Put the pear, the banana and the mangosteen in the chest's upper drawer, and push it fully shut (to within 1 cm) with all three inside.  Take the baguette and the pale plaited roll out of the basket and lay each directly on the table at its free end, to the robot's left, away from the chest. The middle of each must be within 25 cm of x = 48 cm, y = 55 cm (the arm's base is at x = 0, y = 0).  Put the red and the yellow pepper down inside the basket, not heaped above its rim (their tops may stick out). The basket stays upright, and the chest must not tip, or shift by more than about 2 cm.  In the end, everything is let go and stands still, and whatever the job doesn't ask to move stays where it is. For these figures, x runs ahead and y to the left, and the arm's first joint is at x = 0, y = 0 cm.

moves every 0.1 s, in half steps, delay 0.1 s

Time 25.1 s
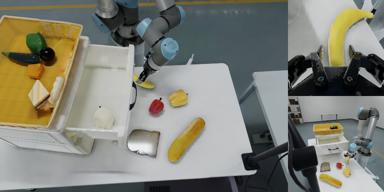C562 R494735405459591510455490411059

R484532503
R488524502
R490518501
R496510501498500501460
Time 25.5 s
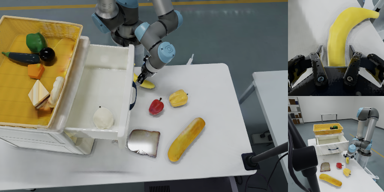C562 R491740406459591510454490412059

R498504501498500501460
R500502500500500500460
R500500500500500500460
R500500500500500500464
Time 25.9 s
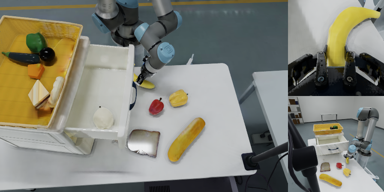C562 R491741406459591510455489412037

R500500500500500500464
R500500500500500500464
R500502500
R504490501
R510476499
R524454496
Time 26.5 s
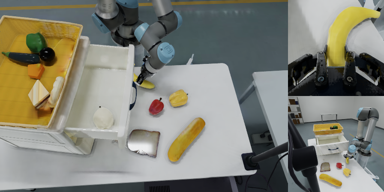C562 R491740406459590510454489412037

R533444493
R542436492499502498490
R546436493501504497490
R532458495
